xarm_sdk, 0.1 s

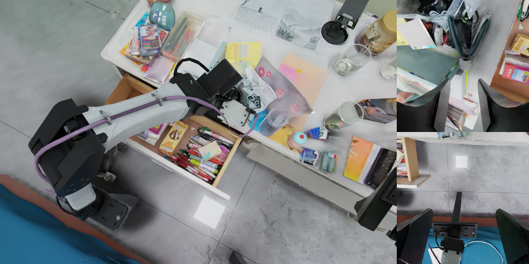R 275 -302 568, 45 2 -89, 2 -100 -1, 87. L 424 117 333, 44 -7 -89, -90 -3 -44, 39. Camera 153 -3 1028, 22 12 -97, 47 -88 0
right.set_servo_cartesian([275.0, -302.3, 568.3, -179.3, -26.8, 0.8])
right.set_gripper_position(850)
left.set_servo_cartesian([424.4, 117.5, 332.7, -153.7, -4.3, -90.5])
left.set_gripper_position(377)

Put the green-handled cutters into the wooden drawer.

right.set_servo_cartesian([274.9, -302.1, 568.4, -179.3, -26.8, 0.8])
left.set_servo_cartesian([430.3, 115.4, 319.2, -156.9, -4.6, -89.4])
left.set_gripper_position(370)
